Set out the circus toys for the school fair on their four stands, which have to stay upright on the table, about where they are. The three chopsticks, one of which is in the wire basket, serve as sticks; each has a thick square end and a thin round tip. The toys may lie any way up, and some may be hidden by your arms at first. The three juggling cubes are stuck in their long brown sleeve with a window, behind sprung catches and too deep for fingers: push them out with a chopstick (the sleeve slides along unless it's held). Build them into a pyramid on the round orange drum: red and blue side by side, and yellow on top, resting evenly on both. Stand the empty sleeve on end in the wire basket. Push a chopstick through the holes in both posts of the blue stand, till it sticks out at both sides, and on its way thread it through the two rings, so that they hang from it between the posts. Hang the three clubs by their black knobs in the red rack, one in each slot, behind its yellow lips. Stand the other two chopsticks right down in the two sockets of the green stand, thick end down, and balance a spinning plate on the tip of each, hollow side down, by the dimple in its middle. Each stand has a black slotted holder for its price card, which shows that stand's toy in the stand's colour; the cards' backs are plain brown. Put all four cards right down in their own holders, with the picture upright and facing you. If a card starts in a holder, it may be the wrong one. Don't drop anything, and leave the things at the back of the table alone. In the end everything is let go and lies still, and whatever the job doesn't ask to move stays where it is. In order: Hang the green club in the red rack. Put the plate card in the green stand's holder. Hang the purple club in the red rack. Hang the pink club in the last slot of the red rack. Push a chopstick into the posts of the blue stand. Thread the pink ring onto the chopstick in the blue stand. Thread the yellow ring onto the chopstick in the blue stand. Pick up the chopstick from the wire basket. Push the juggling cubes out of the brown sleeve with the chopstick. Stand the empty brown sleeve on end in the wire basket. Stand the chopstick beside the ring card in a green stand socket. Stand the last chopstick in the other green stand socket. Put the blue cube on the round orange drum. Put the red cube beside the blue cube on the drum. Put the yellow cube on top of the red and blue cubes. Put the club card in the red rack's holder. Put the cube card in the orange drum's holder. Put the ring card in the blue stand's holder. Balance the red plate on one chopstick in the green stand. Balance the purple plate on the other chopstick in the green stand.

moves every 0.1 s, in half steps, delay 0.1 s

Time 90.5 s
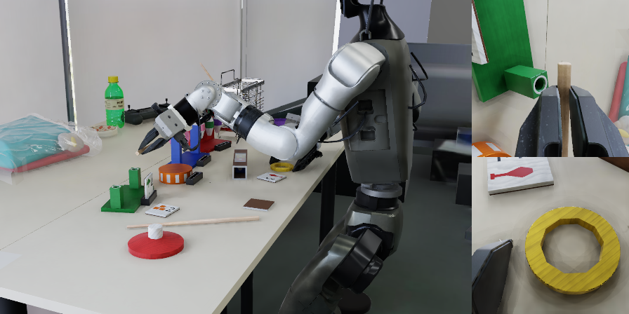C517 R524603570432549445437500578076e600571588 L449581524424565497436426519007e522572509

R500504496
R500504496
R499504497
hold
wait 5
R502502501501500498471
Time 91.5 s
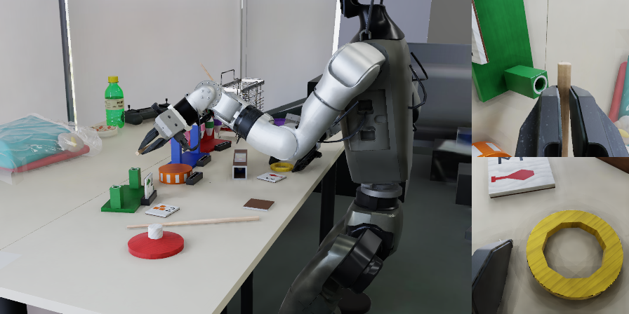C517 R523603569432548445437500578076e600571588 L449581524424565497436426519007e522572509

R502502501501500498471
R502502501501500498484
R502502501499500497493
R502502501499500497493
R502500501500500500493
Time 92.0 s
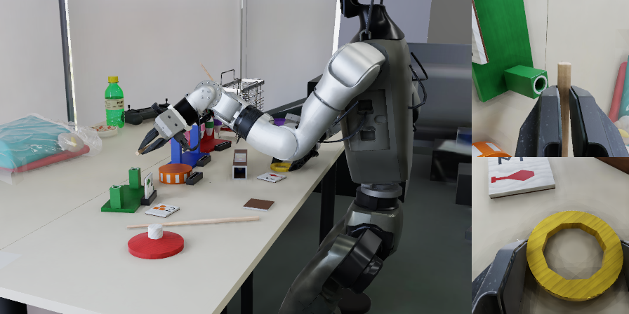C517 R523603569432548445437500578055e600571588 L449581524424565497436426519007e522572509

hold
hold
R502480501498502499490
R502458501
R504440500483508497490
R503426495468512502490
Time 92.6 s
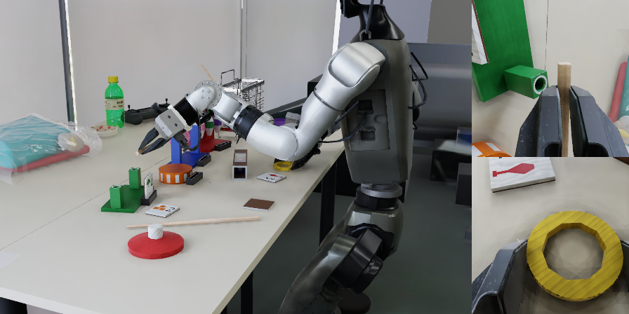C517 R525602570434552447439503579055e601570589 L449581524424565497436426519007e522572509

R508420493459516504490
R514416492457518503490
R517414494459518504490
R521414496459516504490
R518418501459518504490
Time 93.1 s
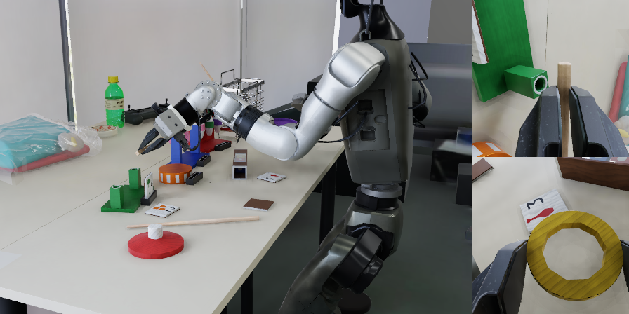C517 R530589570428541444452530583055e606567586 L449581524424565497436426519007e522572509

R516422500459518504490
R510430503461518503490
R504438505461518503490
R494448506460518502490
R486456508458518501490e499500502
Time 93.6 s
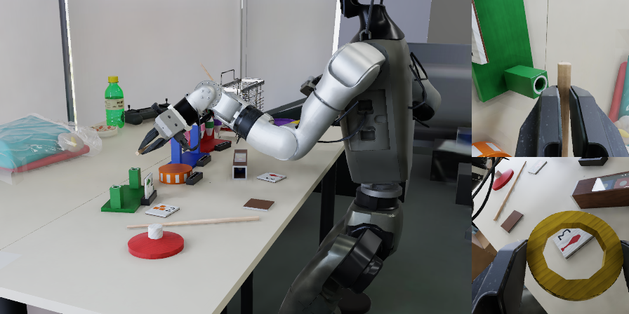C517 R533578571421527445466555576055e610566583 L449581524424565497436426519007e522572509

R471466513459520499490e488508509
R459472515458520501490
R443482518456522500490
R434492517454520499490
R426498520457520498490
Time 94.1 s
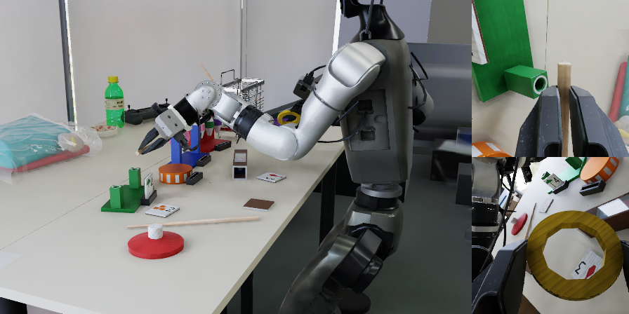C517 R526575574414516451480577561055e605569584 L449581524424565497436426519007e522572509

R422504519460518497490
R437502517470516499490
R436502518472516500490
R428502521469516501490
R422502522469516501490
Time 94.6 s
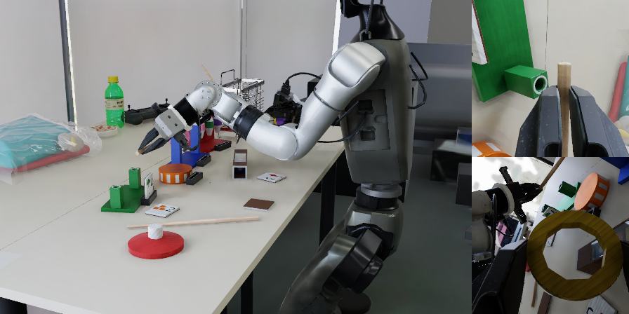C517 R511578577410510458490589544055e593576585 L449581524424565497436426519007e522572509

R424506523469516501490
R421506524469516501490
R419506524469516501490
R419506524470518499490
R416506525469520498490e425504482
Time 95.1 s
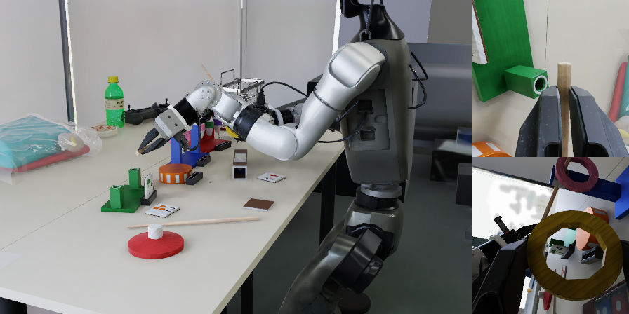C517 R495582581406505465496597524055e579579584 L449581524424565497436426519007e522572509

R429502523473518498490e432502481
R434500526471518497490
R436496527469518498490
R449490519477514500490
R455484518486510504490
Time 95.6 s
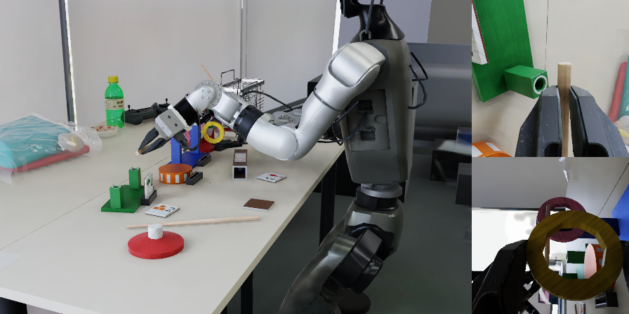C517 R481586584403504475504600503055e565579581 L449581524424565497436426519007e522572509

R455478518496506507490
R451476516498504508490
R464482514500504507490
R468482507500504507490
R470478508500504507490
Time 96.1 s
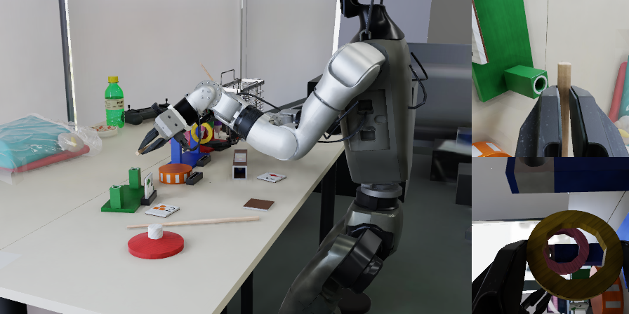C517 R474587587403504477504600499055e559576583 L449581524424565497436426519007e522572509

R470476508501502505490
R470476508501502505490
R474476505502502508490
R474476505502502508490
R473474507502502508490
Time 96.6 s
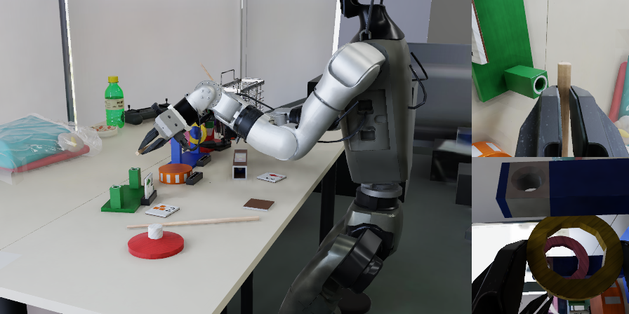C517 R471587588403505477505600499055e555574585 L449581524424565497436426519007e522572509

R475474507502504508490
R482474503502504508490
R485472503502502508490
R484470500502502508490
R486472501502502508490
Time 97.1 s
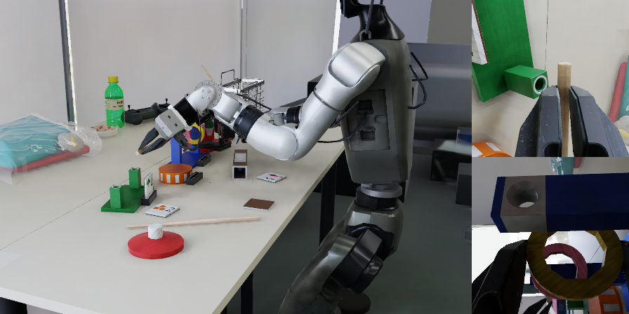C517 R469588589403505477505600499055e553573586 L449581524424565497436426519007e522572509

R486470501501502510490
R489476498500502507490
R493482500
R496490500
R497496501
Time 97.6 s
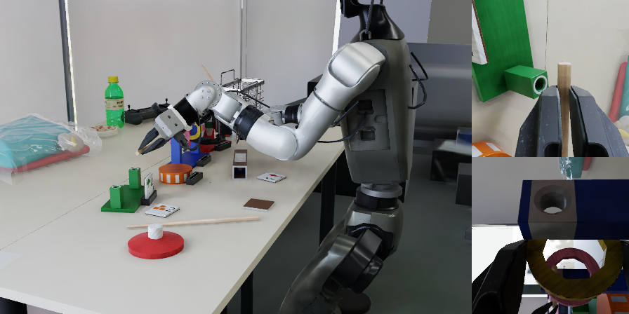C517 R468584589402502478502600500055e553572585 L449581524424565497436426519007e522572509

hold
hold
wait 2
R498498499500498500490 L501500510500502500494
R497494501499496502490 L503500518
R497494501 L506500529
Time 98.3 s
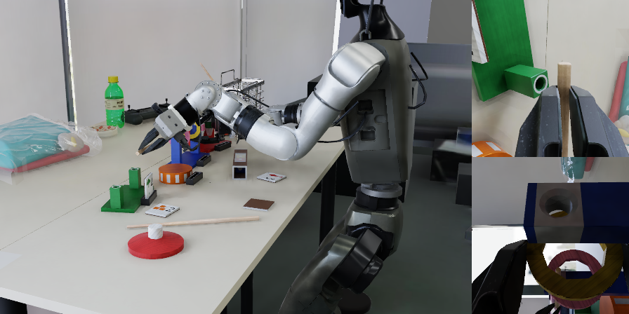C517 R467584589402501478502600499055e552572585 L449582525424565497435426519007e522572510

L509496536
L511496541
L513496542
L507496527
L507496525
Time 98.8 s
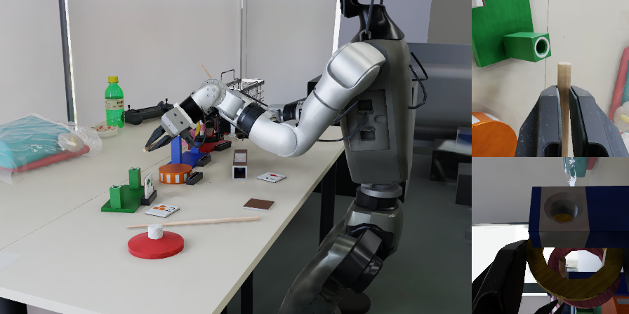C517 R467583589403501477501600499055e551571586 L451582533424565498435426519007e523572514

L507496525
L507498527
L505496519
R500504500 L504496516
R500506500 L505496519
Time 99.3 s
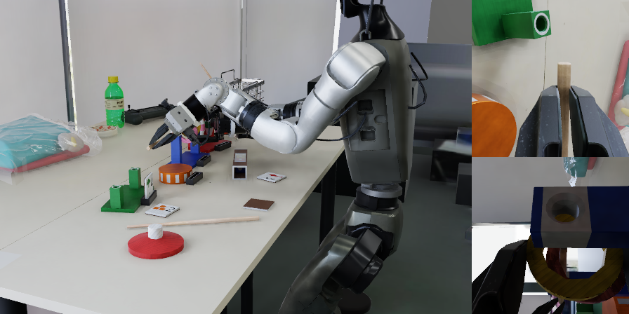C517 R467583589403501477501600499055e551571586 L452582536424565497435426519007e523571517

R500510500 L506496522
R500510500 L506498522
R500512500 L504496521
R502510501 L503496515
R501506503 L503498511
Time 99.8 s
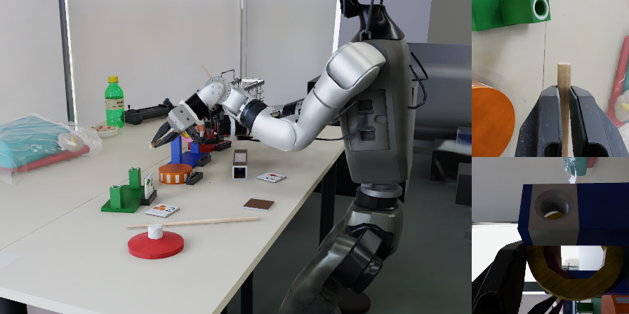C517 R467584588403500477500600498055e551571586 L453582540424565497435426518007e524570519

R501504503 L502498508e507498511
R500504500 L501496505
R500504500
hold
hold
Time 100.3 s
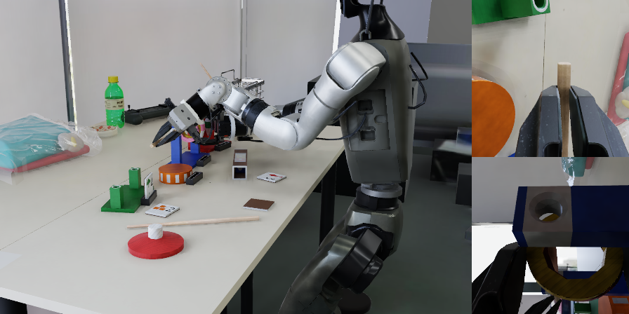C517 R467585589403500477501600499055e551571586 L454582541424565497436426519007e525570521

hold
hold
hold
hold
R500500500500500500514
